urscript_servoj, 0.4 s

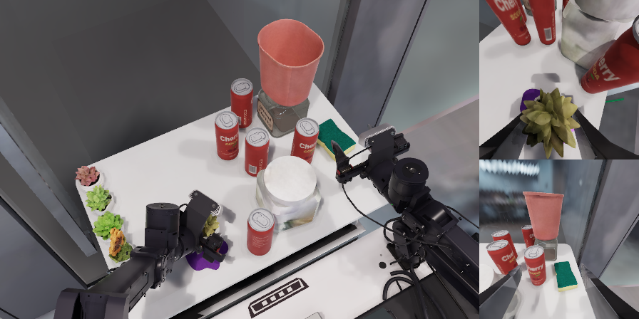R joints 7 2 0 -3 10 -2, 244 -304 186, 99 -7 -14, -6 -100 6, 87. L joints -34 82 30 5 16 23, 249 64 77, 31 -62 -72, -89 -45 0, 59. Camera -153 191 1035, 47 -25 -85, -47 -88 0
servoj([0.1271, 0.0401, -0.0003, -0.0462, 0.1771, -0.0352]) # right
rq_move(2) # right
servoj([-0.5860, 1.4273, 0.5159, 0.0937, 0.2842, 0.4030]) # left
rq_move(82) # left

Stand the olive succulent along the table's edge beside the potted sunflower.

servoj([-0.5075, 1.1312, 0.2997, 0.0742, 0.1967, 0.2946]) # left
rq_move(203) # left
